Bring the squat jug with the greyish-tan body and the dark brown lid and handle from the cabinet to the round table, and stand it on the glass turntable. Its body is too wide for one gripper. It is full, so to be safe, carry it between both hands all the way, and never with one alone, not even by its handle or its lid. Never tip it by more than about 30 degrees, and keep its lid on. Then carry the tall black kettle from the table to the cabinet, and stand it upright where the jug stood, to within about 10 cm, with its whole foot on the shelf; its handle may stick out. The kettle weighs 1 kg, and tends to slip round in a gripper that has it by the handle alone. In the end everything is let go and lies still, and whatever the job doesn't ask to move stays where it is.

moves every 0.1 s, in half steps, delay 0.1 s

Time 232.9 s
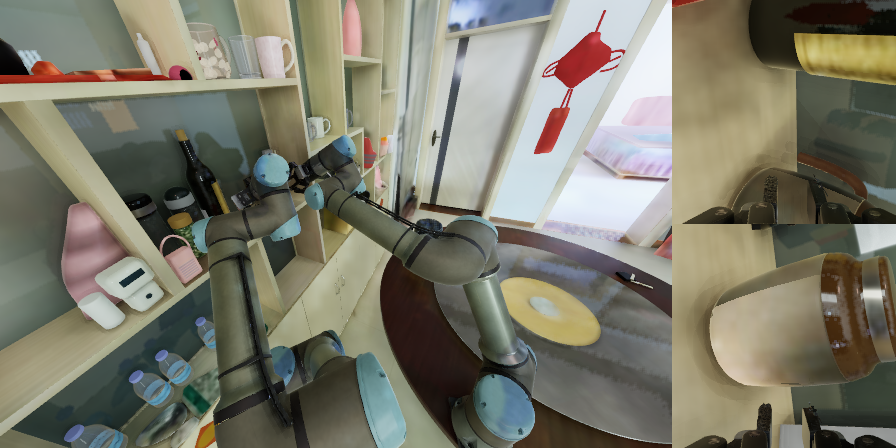C533 R438582451417549528462415536023 L418581420449554567453417532022

R482502511 L480506520
R488502506 L485504514
R488502506 L486502512
R490502507 L488502513
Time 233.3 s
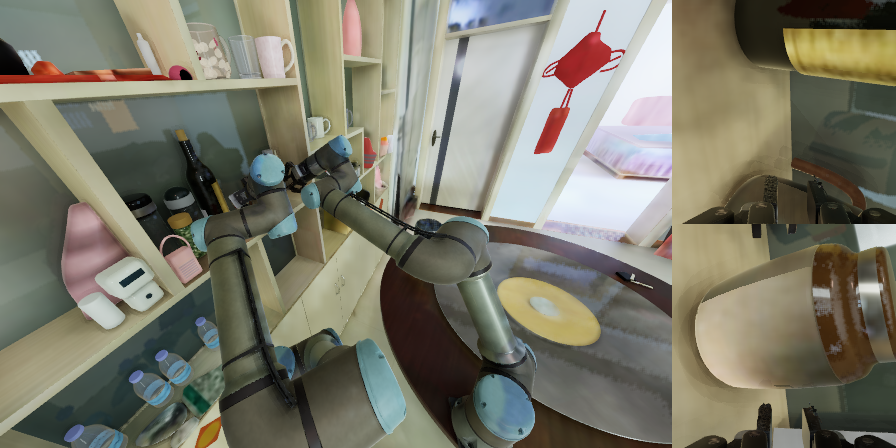C533 R435582453417549528462415536023 L415582423449554567453417532022

R487502508 L487502515
R488502506 L487502515
R488502506 L488502513
R488502506 L489502514
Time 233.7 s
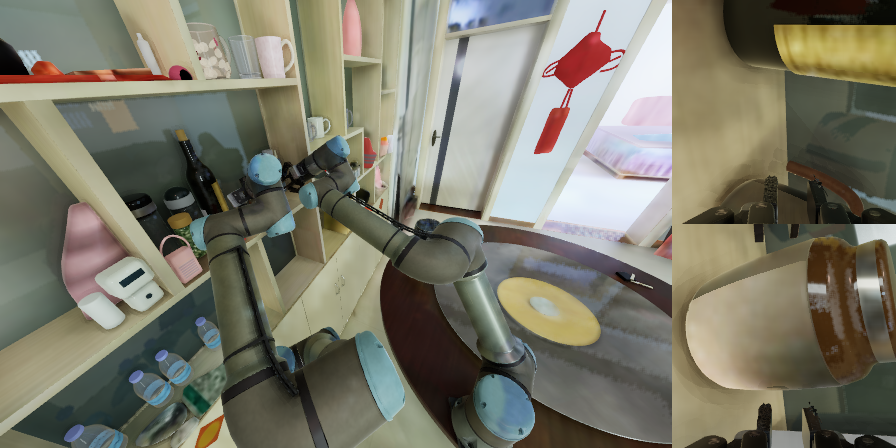C533 R433582454417549528462415536023 L412582425449554567453417532022

R489500504 L492500511
R490502503 L492500511
R492502504 L491500508
R492502504 L493502510
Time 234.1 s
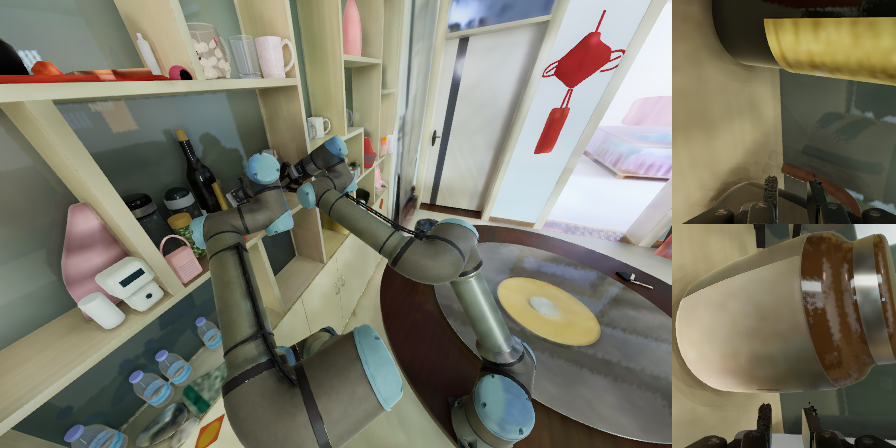C533 R431583455417549528462415536023 L411582427449554567453417532022

R493500502 L493500510
R496500502 L495500506
R496502499 L498500506
R495502496 L501502506
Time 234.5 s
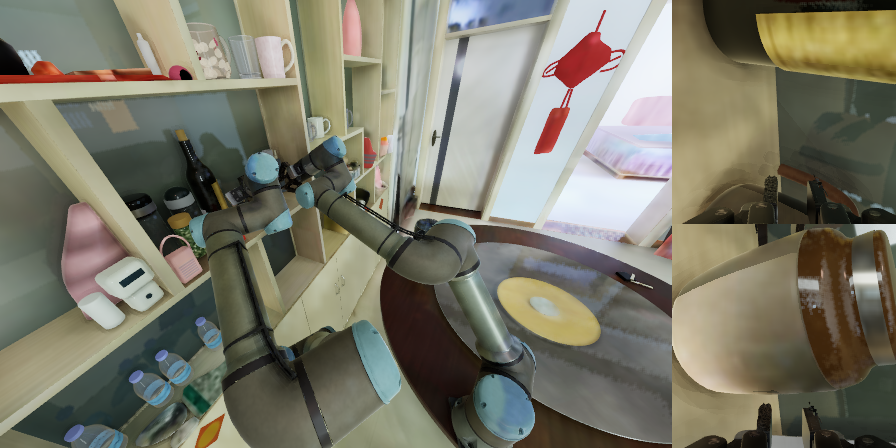C533 R430583455417549528462415536023 L410582428449554567453417532022

R496500495 L502500507
R496500495 L504500505
R498496496 L504500505
R498496493 L504502505
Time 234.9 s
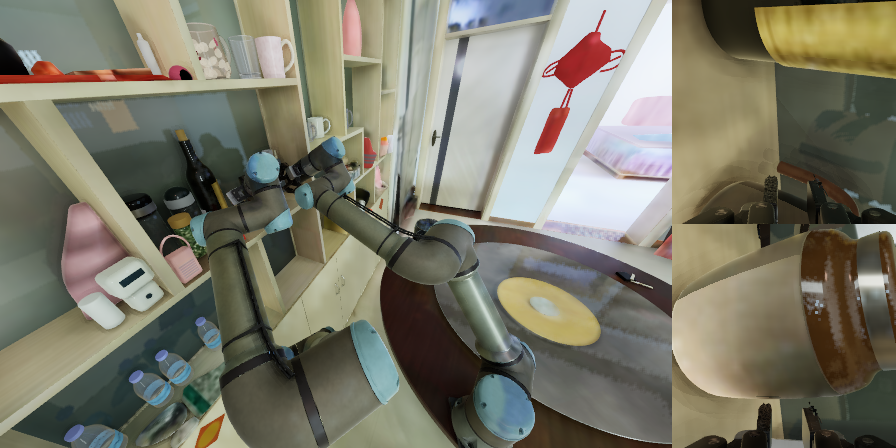C533 R430583455418549528461415536023 L410582429449554567453417532022

R499494494 L502500504
R498496493 L502500504
R496496495 L502500504
R496496495 L502502504
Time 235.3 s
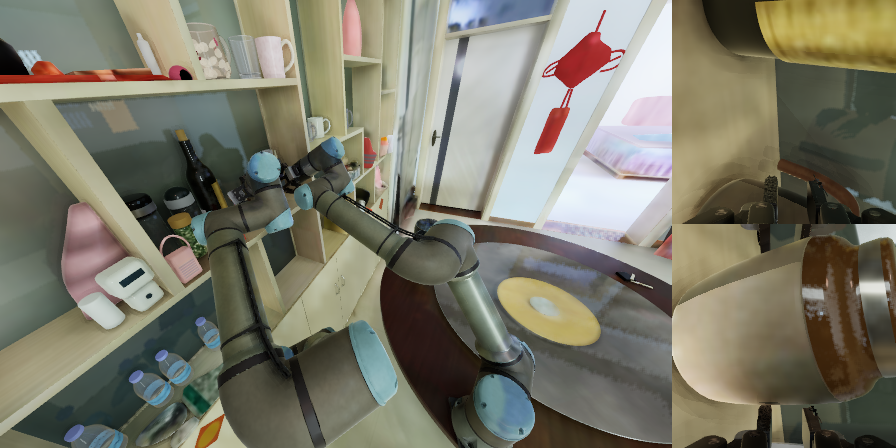C533 R429583454418549528461415536023 L411582430449554567453417532022

R499494494 L502500504
R498494493 L502502504
R498494493500498500500 L502502504
R494494491 L503502502
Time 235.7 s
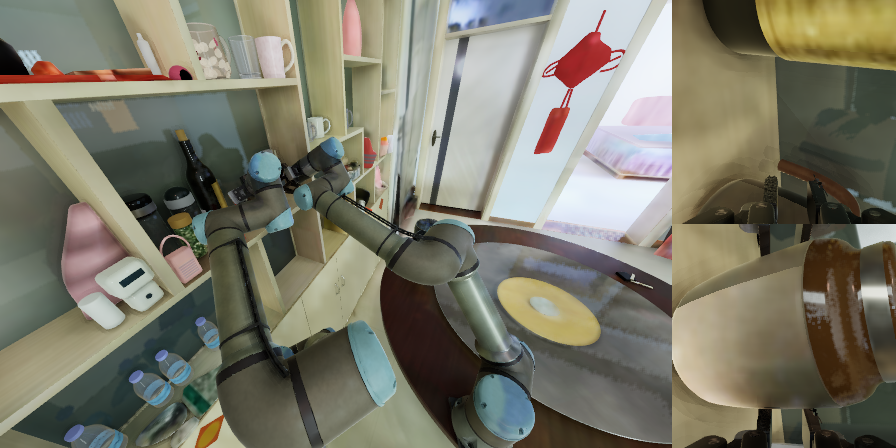C533 R429583454418550528461415536023 L411582430449554566453417532022

R496494489 L505502504
R494498491 L505502504
R494498491 L504504505
R494494491 L504504505
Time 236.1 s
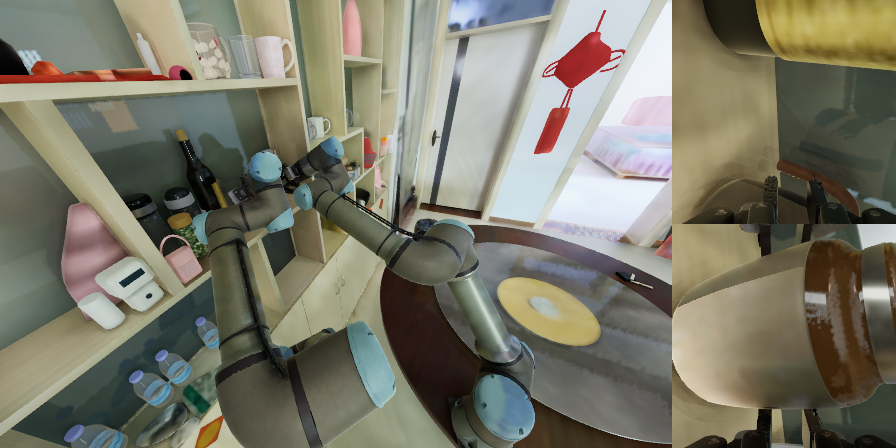C533 R429583454418550528461415536023 L411582430448554566453417531022

R494494491 L504502505
R494494491 L504504505
R493496490 L502504504
R493496490 L502504504
R493496490 L504504505
R494496491 L505502504
R494496491 L505502504
R496496489 L504504505
R496496489 L504502505
R494496491 L504502505
R494494491 L505504504
R494494491 L505504504
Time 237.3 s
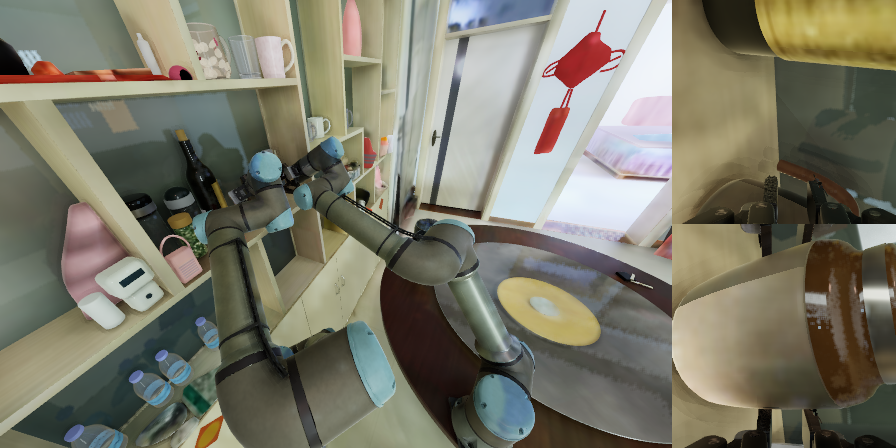C533 R429583454418550528461415536023 L411582430448554566453417531022

R494496491 L505504504
R494496491 L504504505
R492494487500496503500 L504502505
R491494486 L505502506500504497500
R491488486 L506498505
R493484485 L506494505
R493476485 L506488505
R492476487 L505484506
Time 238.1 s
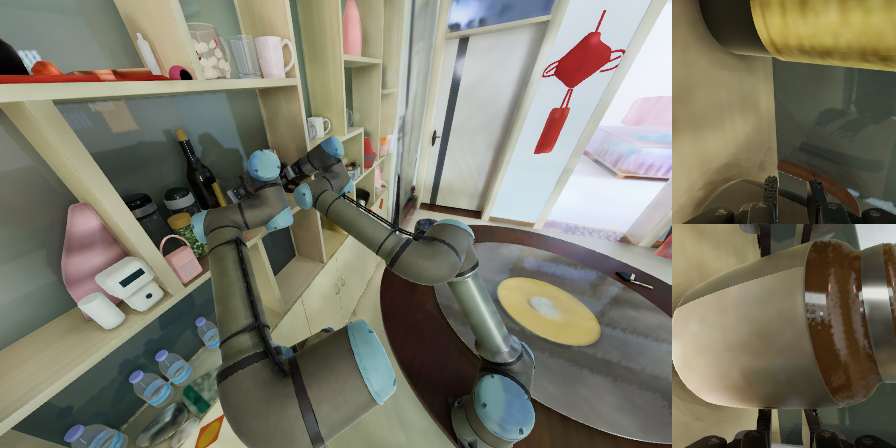C533 R429582454418549528461415536023 L411581430449555566453418532022

R492480487 L505490506
R491490488 L505498506
R492496487 L505504506
R492496487 L505504506
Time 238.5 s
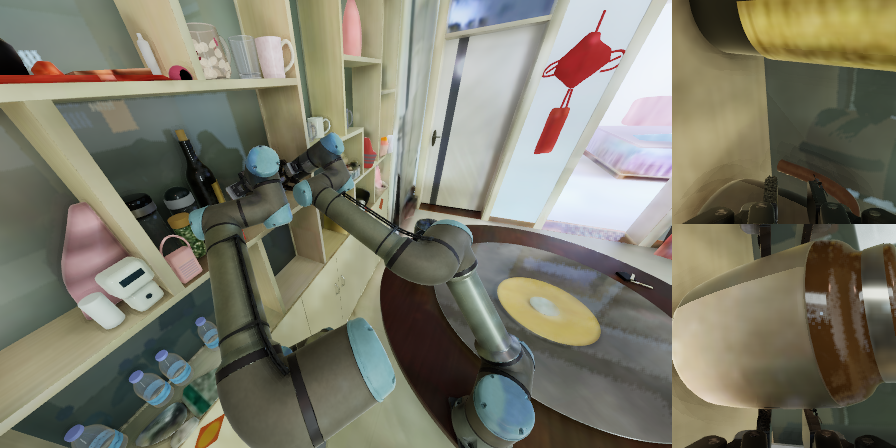C533 R429580454418549528461415536023 L411579430449555567453418532022

R492496487 L505504506
R492494487 L505504506
R492494487 L505504506
R492494487 L505504506
R492494487 L505504506
R492494487 L505504506
R492494487 L505504506
R492494487 L505504506
R492494487 L505504506
R492490487 L505500506
R492486487 L505496506
R497480488 L510490507
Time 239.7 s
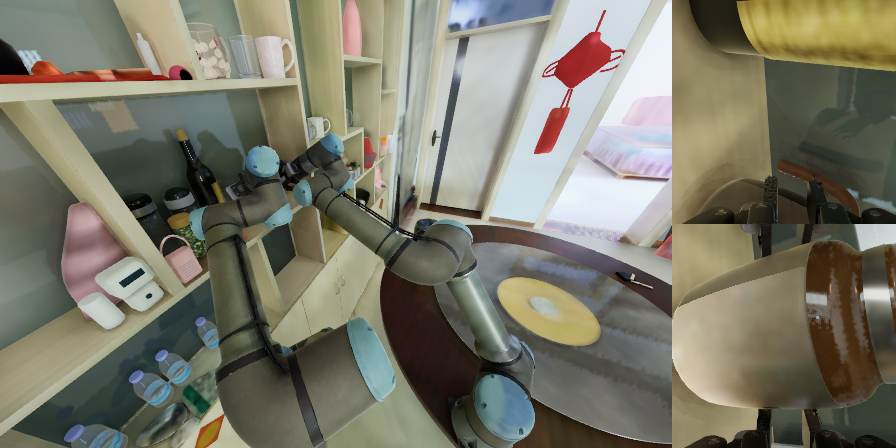C533 R429580454418549528461415536023 L411579430449555567453418532022

R501480488 L512488507
R511480488499500502500 L520490510500506500500
R516484489499502502500 L524492511500508500500
R523486489499504502500 L530496513500510500500
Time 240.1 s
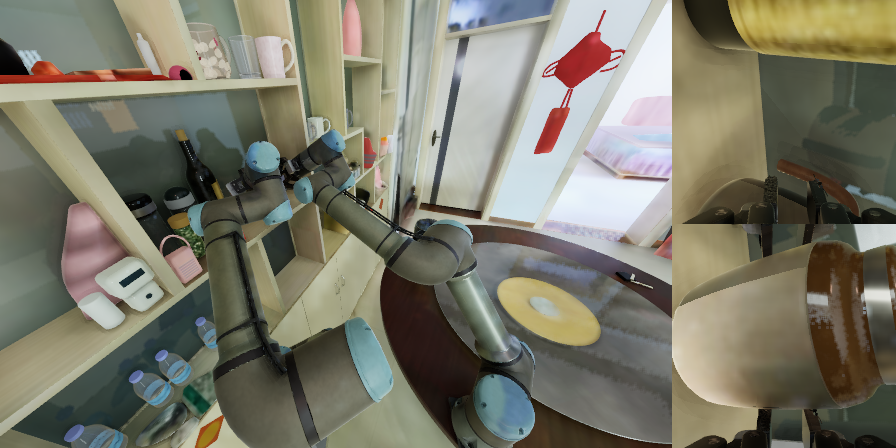C533 R431578454418549529461415536023 L412576430450554567454417532022

R526486489500504503500 L533498512501510498500
R527490490500504503500 L533502512500510497500
R526490489500504503500 L533502512500510497500
R524490491499504502500 L533502512498508499500
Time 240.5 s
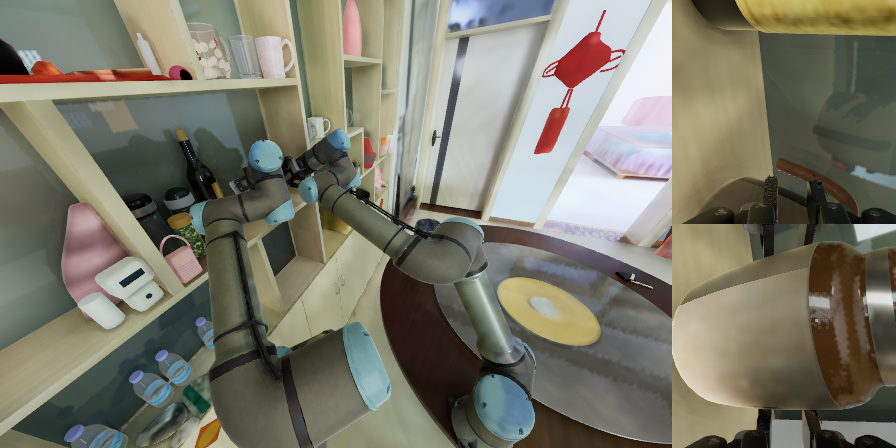C533 R436577454419549532463415538023 L417575431453554569455417534022

R527490490500506500500 L534504515500510500500
R526490489502504501500 L532504514500508500500
R526490489502504501500 L532504514501510498500
R524492491500504503500 L533504512500508497500
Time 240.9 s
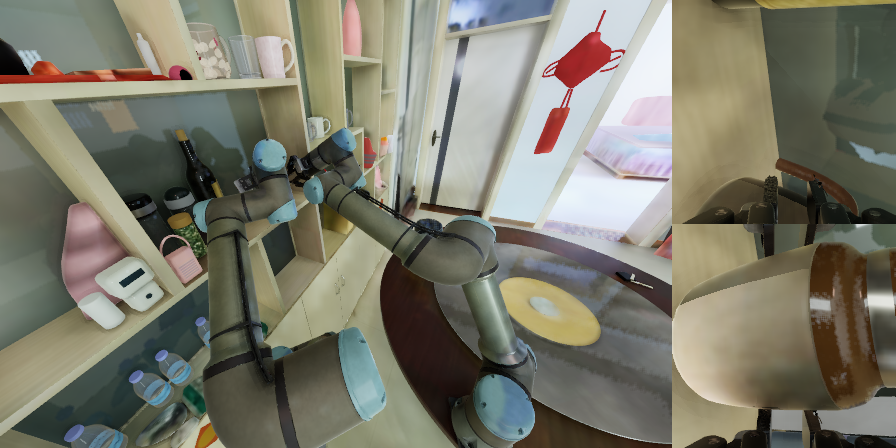C533 R442577454421550536465415539023 L421575432455554571457417536022

R524490491499506502500 L533504512500510497500
R526492492 L535504513498510499500
R526490489500504503500 L533504512500510500500
R526492489500504503500 L535504513500510500500
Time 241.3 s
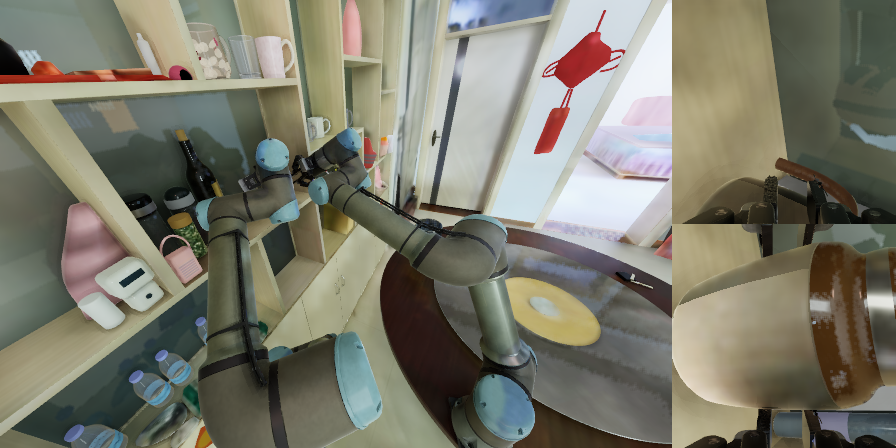C533 R447577455423550539466415541023 L426575433459555573459417538022

R526490489500506503500 L533504512501508498500
R524492491 L533506512500508497500
R524492491500504503500 L535506513500508497500
R524492491500504503500 L535506513498510499500
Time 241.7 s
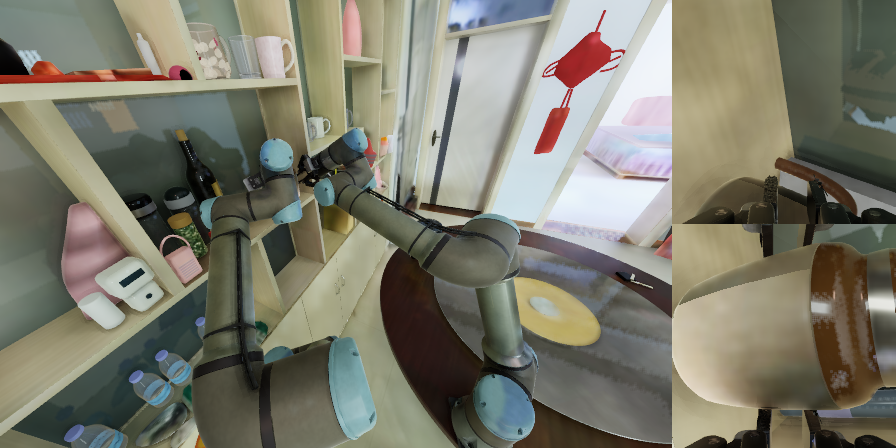C533 R453577455424549542468415542023 L431575434462554575460417540022

R526492489500506503500 L535504513498510499500
R527490490500504500500 L538504513500510500500
R526492489500504500500 L536504512501510498500
R528492493500504500500 L539504514501510498500
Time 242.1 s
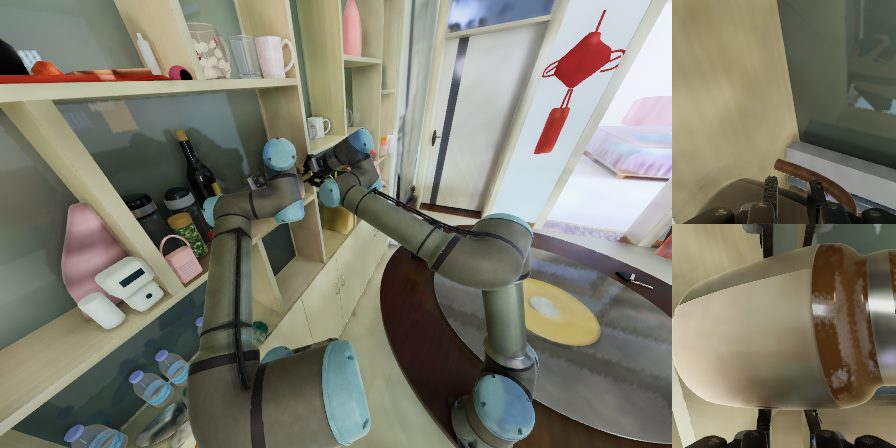C533 R459577455426549546470415544023 L436575436465554576462417542022

R526494489500504503500 L536506512500510497500
R523492492500504503500 L538504513498508499500
R521492488500504503500 L533502512498510499500
R526492492500506503500 L538504513498510499500
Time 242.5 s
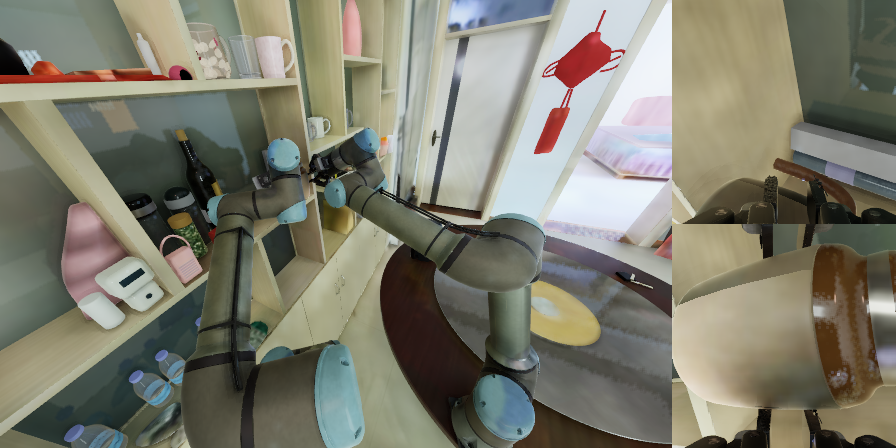C533 R465577455428549549472415545023 L440575437469554578464417543022

R526494489500504503500 L538504513498510499500
R529494494499506502500 L542504514500508500500
R522492491 L533502512501508498500
R525494493499506502500 L539504514501510498500
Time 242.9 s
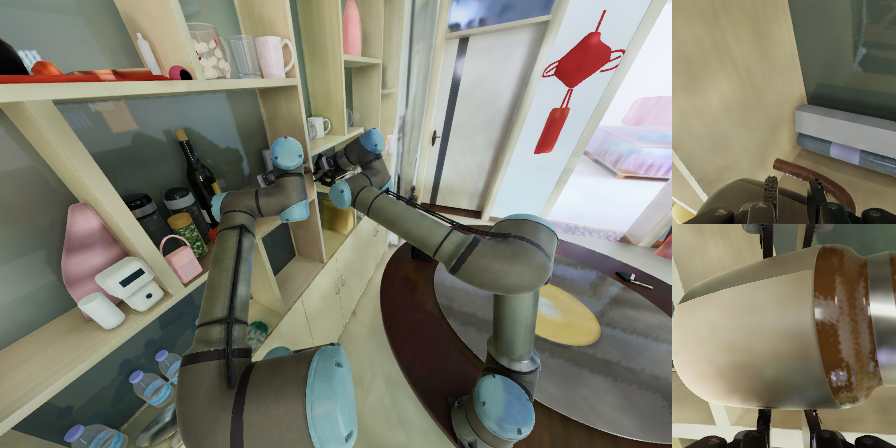C533 R470576455431549552475415546023 L445575438472554579466417545022

R523494489502504501500 L534506511500510497500
R527494490502506501500 L540506513498510499500
R524492491500504503500 L539504511498510499500
R525494493 L539502514498510499500
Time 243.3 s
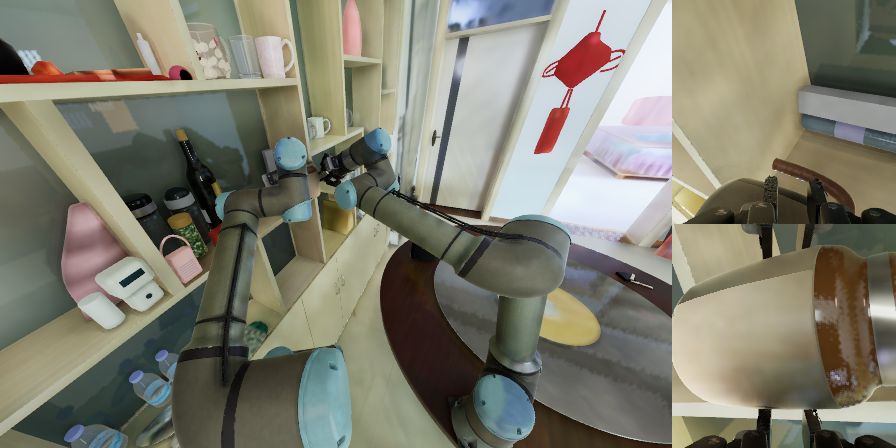C533 R476576455433549556476415547023 L450575439476554580468417546022

R522494491500504503500 L536504512501510498500
R525496493502506501500 L540506513500508500500
R524496491500506503500 L537508510500510500500
R526498492500506500500 L542508514498510499500
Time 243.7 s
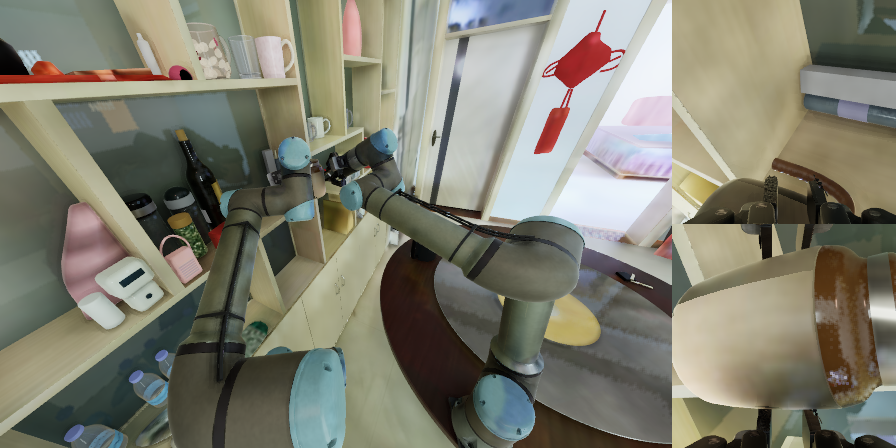C533 R482577456436549559479415548023 L455575441480554582470417548022

R520498490 L536506512500510497500
R525502493500504500500 L540510513500508497500
R519504491500502503500 L536512509498510499500
R526506495500506503500 L543514512500510500500
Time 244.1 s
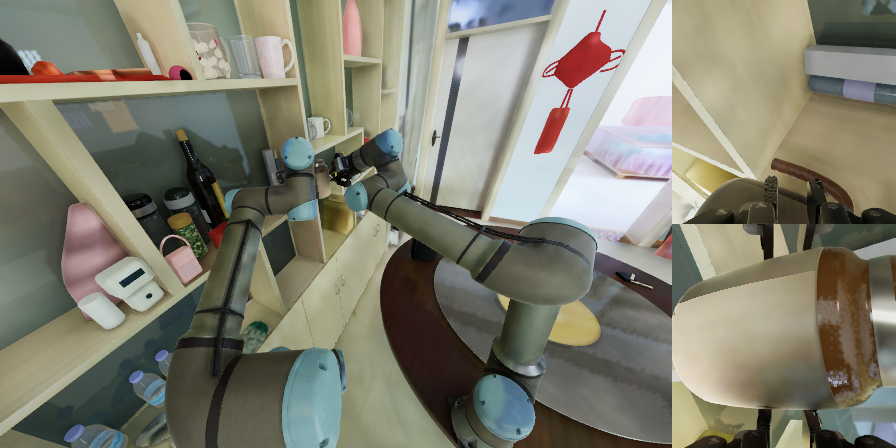C533 R487577456438550561480415549023 L460576442484555582472417549022

R522504491500504503500 L537514510500510500500
R522504494499506502500 L540514513501508498500
R519504491500504503500 L534518511498508499500
R522506494500504503500 L539518511498508499500
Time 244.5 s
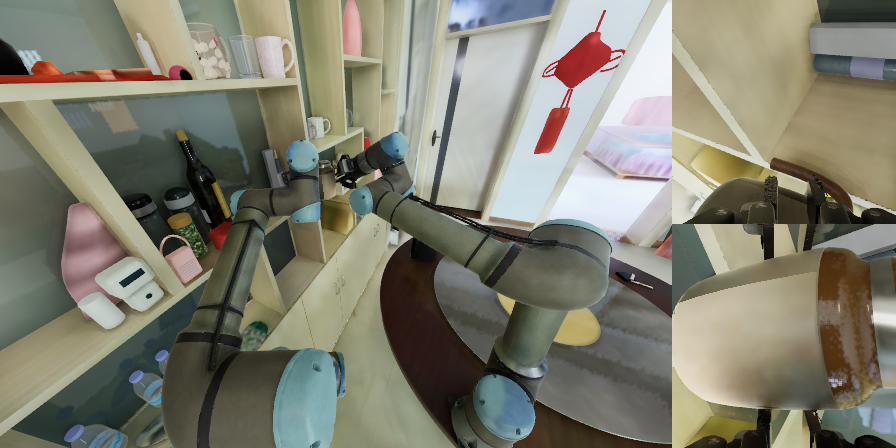C533 R493579456441550564483415550023 L465578443487554583475417550022

R522508491500504503500 L537520510498510499500
R524510495 L542520511500510497500
R518508493500504500500 L536518509500510497500
R519510494502504501500 L540520510498508499500
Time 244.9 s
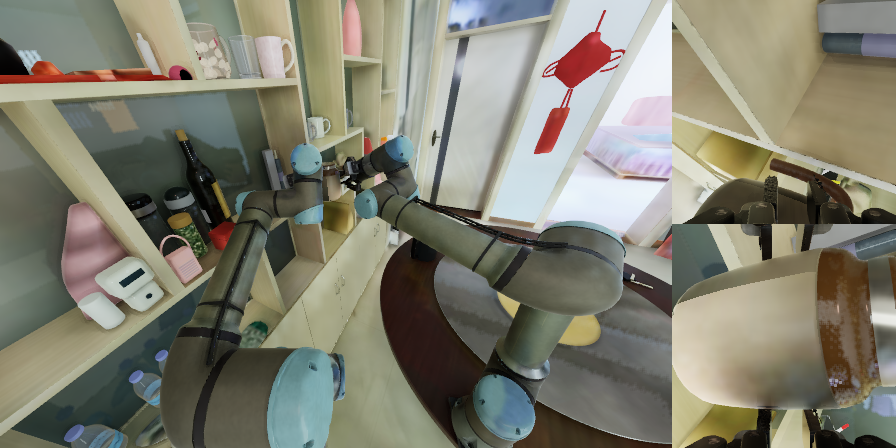C533 R498582456444549566485415551023 L470580445491554583477417551022

R516512492500504503500 L536522509500508500500
R519516494500504503500 L537524510500508500500
R518514493499504502500 L536524509500510497500
R518512493 L537520510498508499500
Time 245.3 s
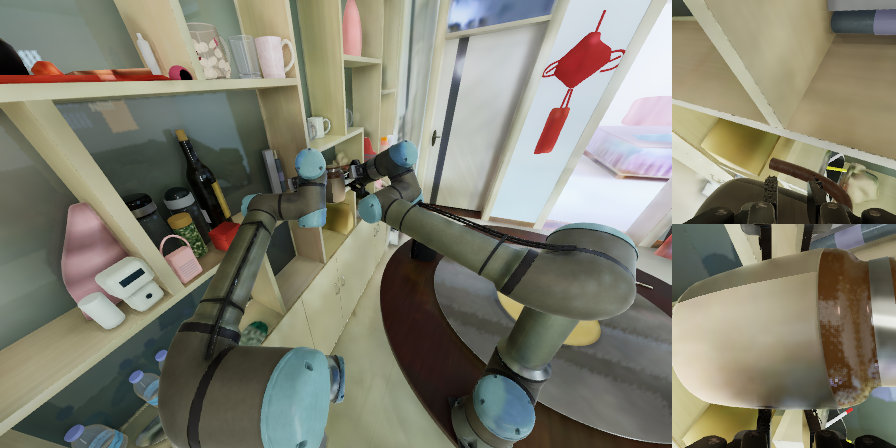C533 R503585456447549569488415551023 L474583446494554584479417552022

R514512491500502503500 L534522508498508499500
R518514493502504501500 L538524509500508500500
R516514492 L537524507500510497500
R520516497500504500500 L540524510500508500500
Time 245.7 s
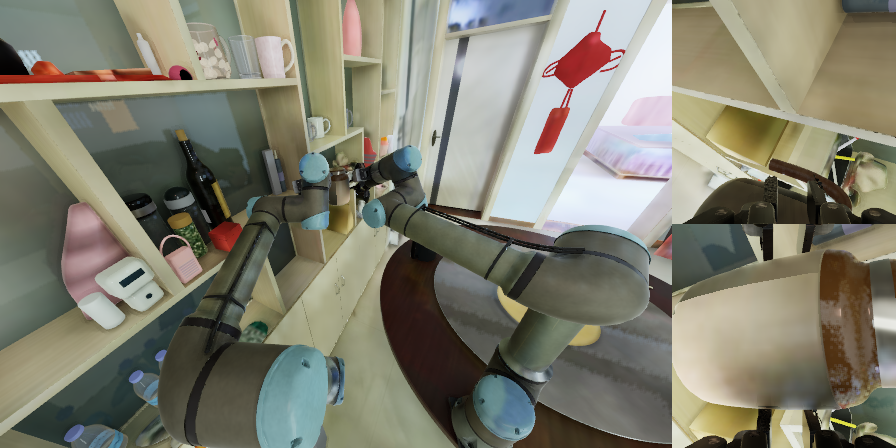C533 R508588456449549571489415552023 L478587447497554584481417553022

R512514494500502503500 L532524507498508499500
R516514495500504503500 L536524509500508500500
R513514492500502503500 L532524507500510497500
R518516493499504502500 L538524509498508499500
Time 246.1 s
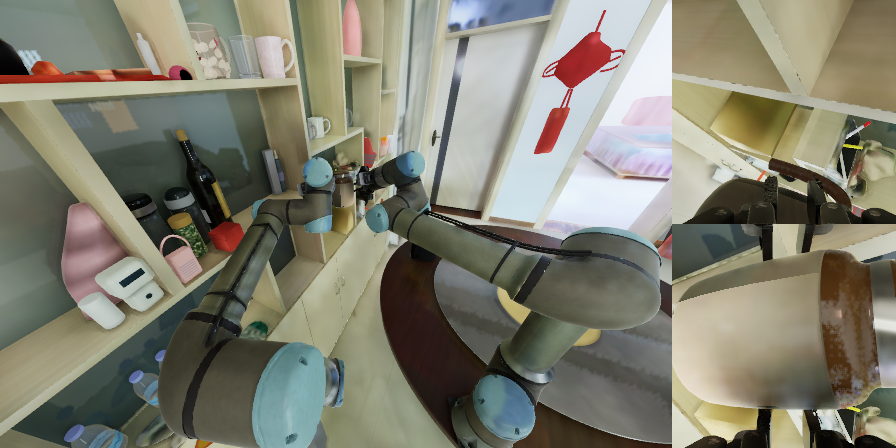C533 R512591456452549573491415552023 L483590448500554584483417554022

R515516493499504502500 L535526506498508499500
R516514495 L537522507498508499500
R514514495500502503500 L535522506501510498500
R518516496502504501500 L540524507500508500500
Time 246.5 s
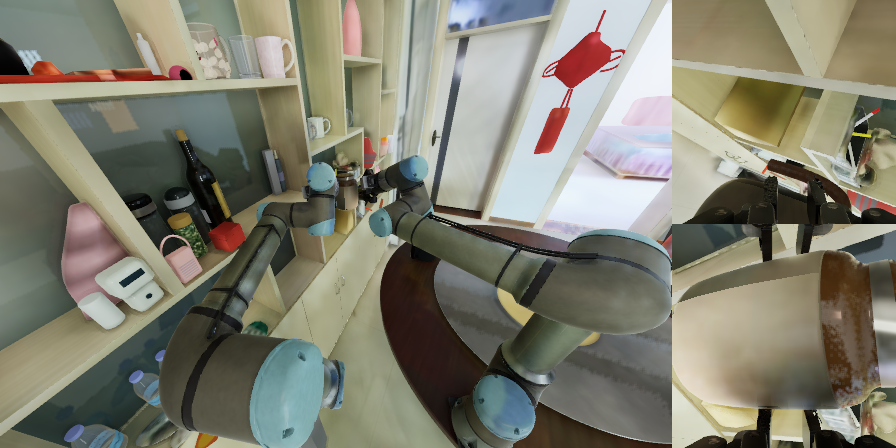C533 R517595456455550574493415553023 L487594450504555584485417554022

R516516495502504501500 L538524506500508500500
R518516496502504501500 L540524507498508499500
R512514494500502503500 L534522505500508497500
R515516493500504503500 L538524506500508497500
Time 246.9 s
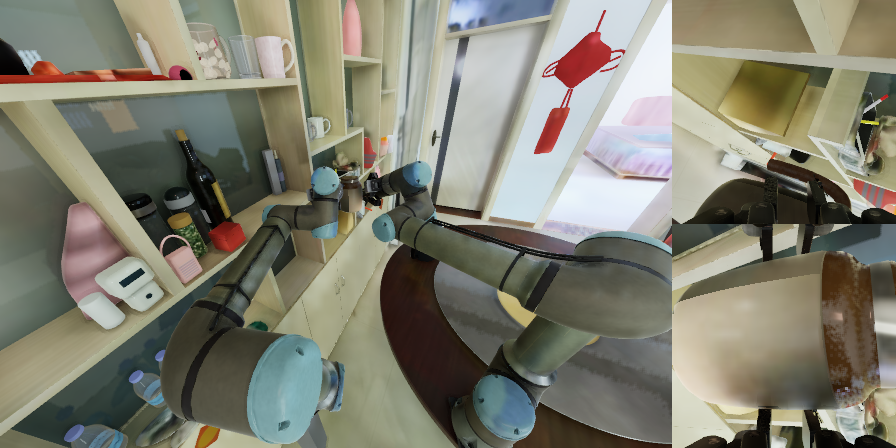C533 R521599456458549576495415552023 L491597451506554584487417555022

R515516493500502503500 L536524505498508499500
R519516494499504502500 L540524507498510499500
R516516495499502502500 L538522506498510499500
R515514496500504500500 L538522506500508500500
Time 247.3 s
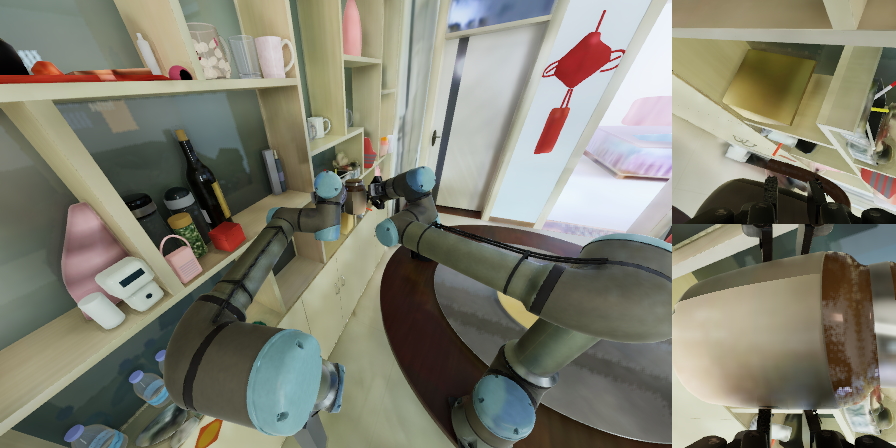C533 R526602456460549577497415553023 L495601452510555583489418556022

R514516495502502501500 L535522503500508500500
R516516495502504501500 L538522503501508498500
R516518492 L538524503500508497500
R519516494500504503500 L542524504498506499500
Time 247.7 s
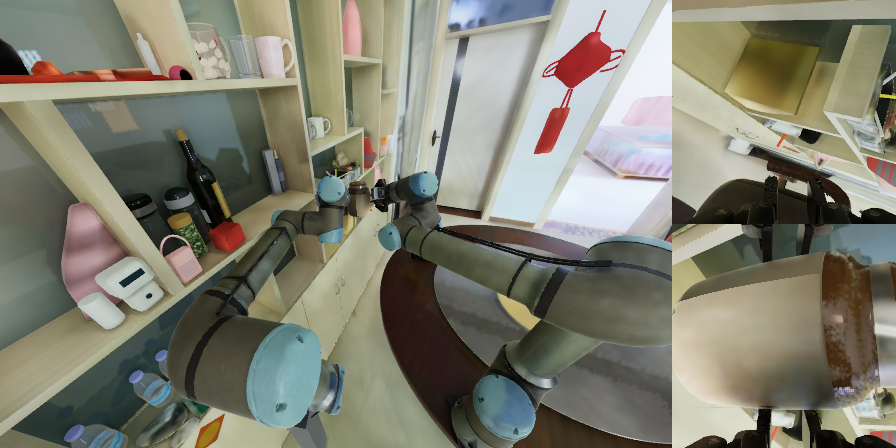C533 R530606456463549579499415552023 L500605453513554583491417555022

R512514494 L536522502498508499500
R516516495499504502500 L540522503500508500500
R514514495 L537520500500508497500
R519518494500504500500 L543522502498506499500
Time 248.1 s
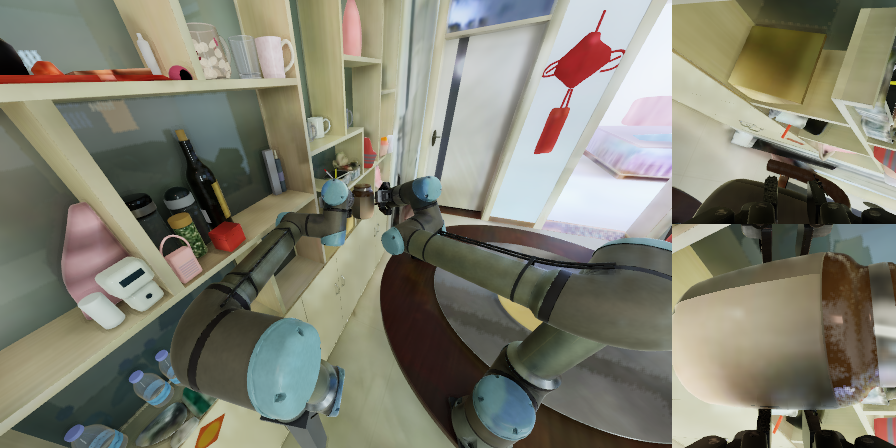C533 R535609456466549580501415553023 L504608454515554582493417556022

R515516493 L539522501498508499500
R516516495502504501500 L540522503500508500500
R512514494 L536520499501508498500
R516516495500502503500 L540520500501506498500
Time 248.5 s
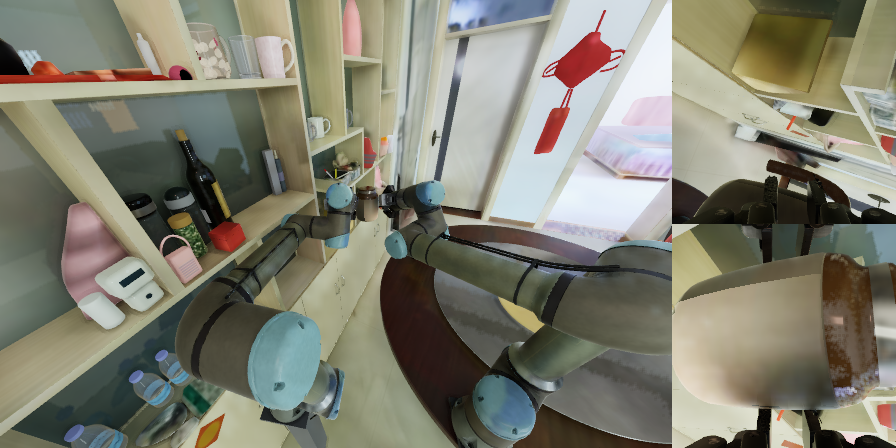C533 R539612456468549581502415552023 L509612454518555582495418556022

R516514492500502503500 L538520499500508497500
R519516494 L543522499498506499500
R513514492500502503500 L536520499498508499500
R516516495 L541520498
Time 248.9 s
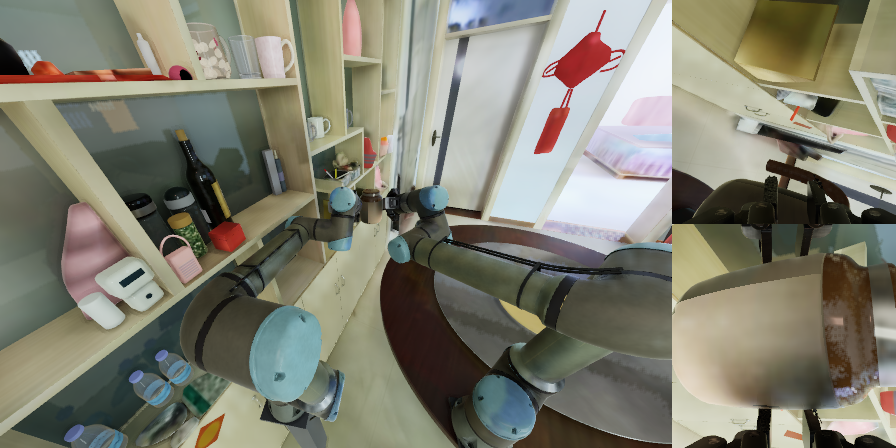C533 R544616455470549582504415552023 L513615455520555581496418556022

R513514492500502503500 L537520497500508500500
R519516494 L544522498500506500500
R516514495500502500500 L540522497500508497500
R516514495 L541520498
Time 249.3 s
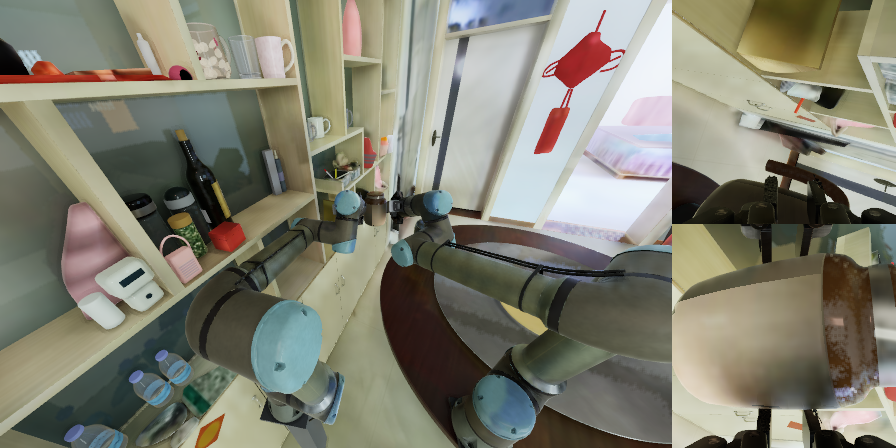C533 R549619455472549583505415552023 L518618455522554581498417556022

R512512494 L535518496500506497500
R512512494500500503500 L537518497
R509510494 L532516497500506500500
R509510494500502503500 L534516498
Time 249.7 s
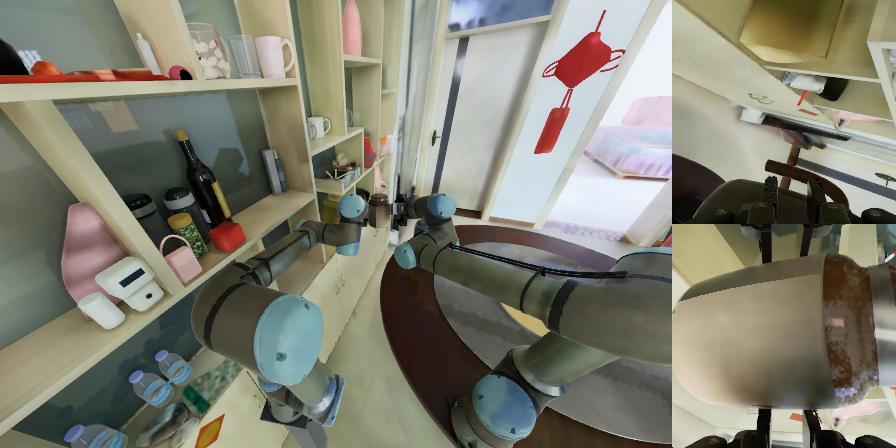C533 R553622454474549583506415552023 L522621455523554581498417556022

R506508495 L531512495498506499500
R506508495 L531514495
R504504495 L526512495500506497500
R502504494 L526510495
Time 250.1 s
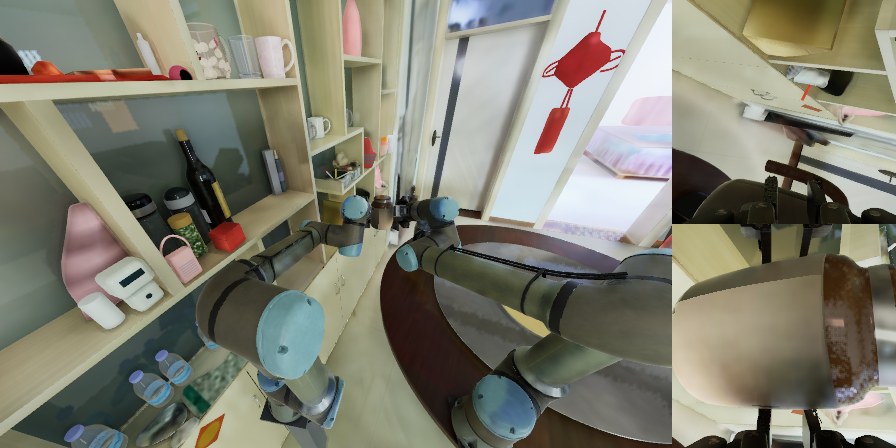C533 R556624454475549583507415552023 L525623455524555580499418557022

R499502494502498501500 L524508495
R499504494 L524510495
R499502494 L524508495
R501504496 L524508495498504499500
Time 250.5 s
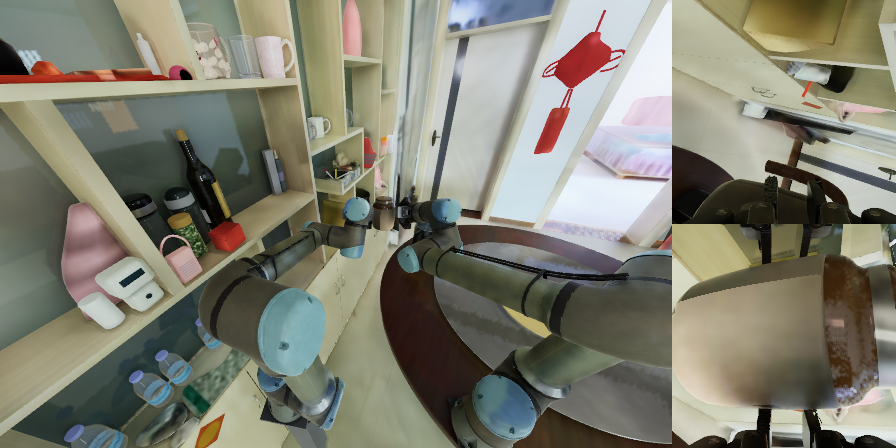C533 R558626454476549584507415552023 L527625455525554580499417556022

R498500496 L521506495
R498502496500500503500 L521506495
R495500496 L518506496
R495500496 L518506496
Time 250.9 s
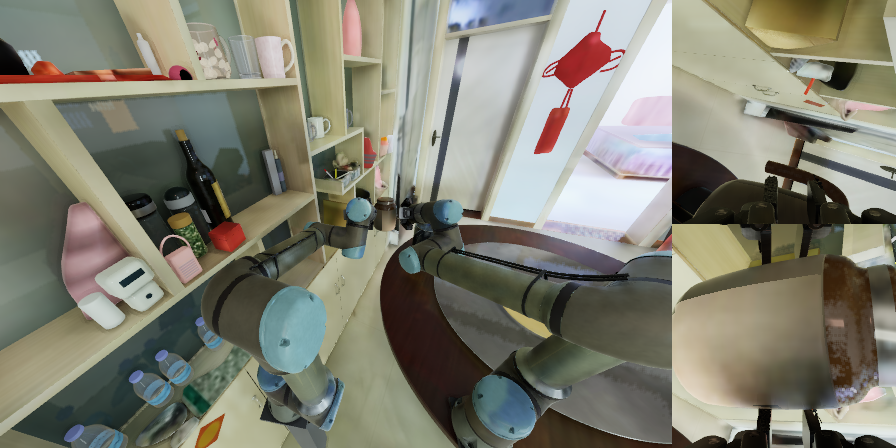C533 R559626453476549584508415552023 L529626455525555580499418557022

R492498497 L518506496
R494500495 L516506495500506500500
R494500495 L519506494
R495500496 L519506494
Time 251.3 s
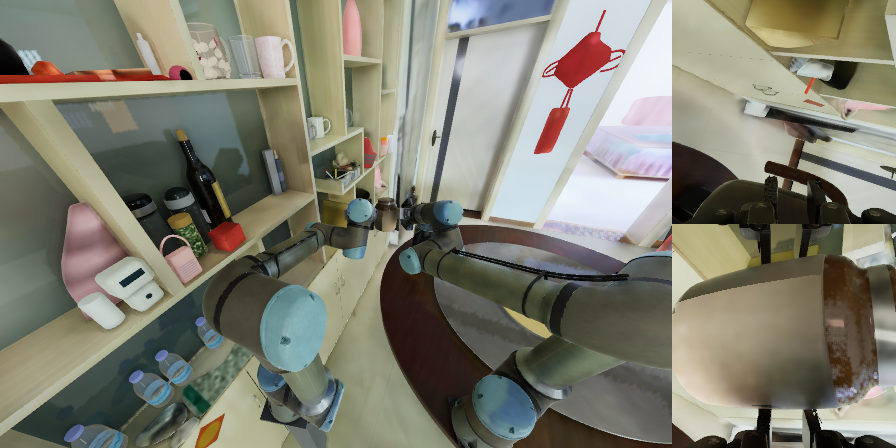C533 R560627453477549584508415552023 L529626455526555580500417556022

R495500496 L519504494
R495500496 L518504496
R495500496 L518506496
R492500497 L516504495
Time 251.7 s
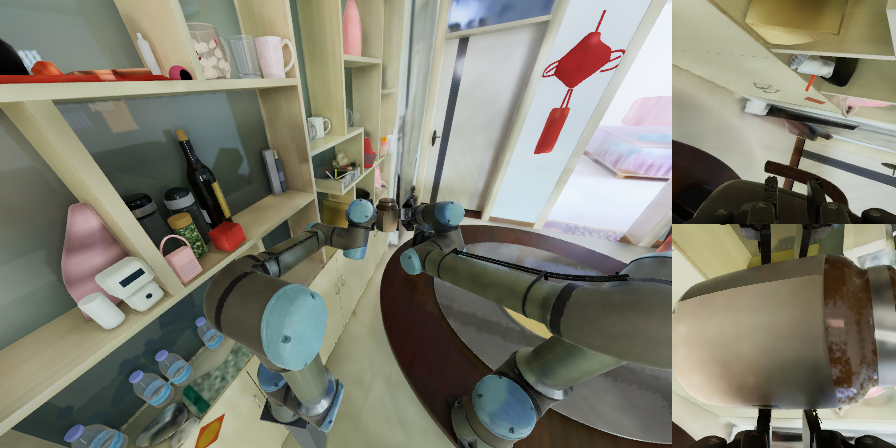C533 R561628453477549584508415552023 L530627455526555580501417556022

R494500495 L516506495
R494500495 L518506493
R494500495 L518506493
R492500497 L516504495
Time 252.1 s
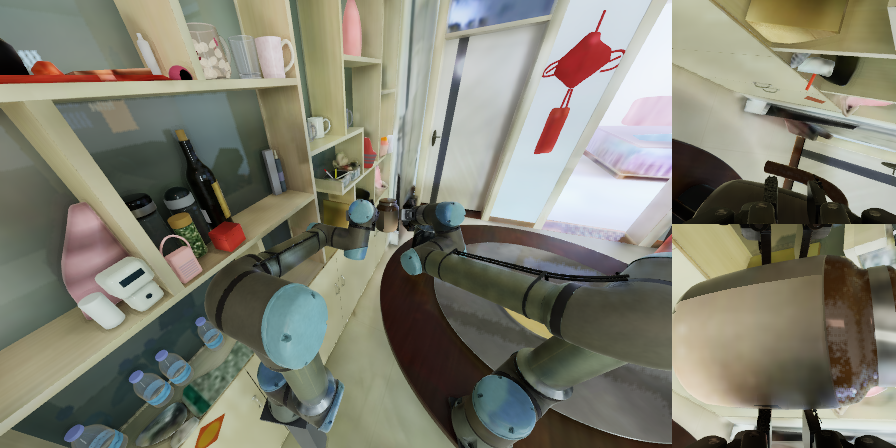C533 R561628453477549584508415552023 L531627455526554580501417556022

R491498496 L514504495
R490498497 L514504495
R490496497 L514502495
R490496497 L514502495
R490496497 L514502495
R490498497 L514502495
R490498497 L512502494
R490496497 L511502496
R490496497 L511502496
R490496497 L511502496
R490496497 L512502494
R490496497 L512502494
R492500497500498500500 L515504496
R498502496 L518506496
R504504495501500498500 L524510495500504500500
R508506493 L528512493502506501500
R512508494504500498500 L532514494503506502500
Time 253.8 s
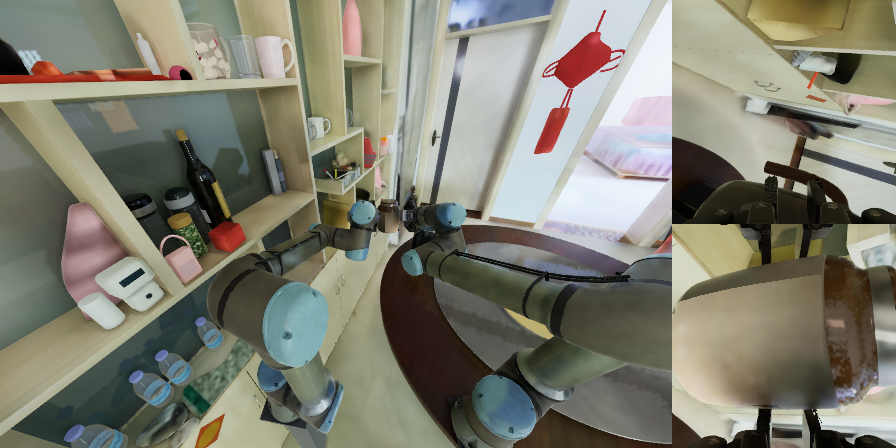C533 R563629453478549584508415552023 L533628455526555580501417556022

R516512495505500496500 L535516493503506502500
R519514494 L538518493
R520516493 L538518493503504502500
R522516491501500498500 L538520493
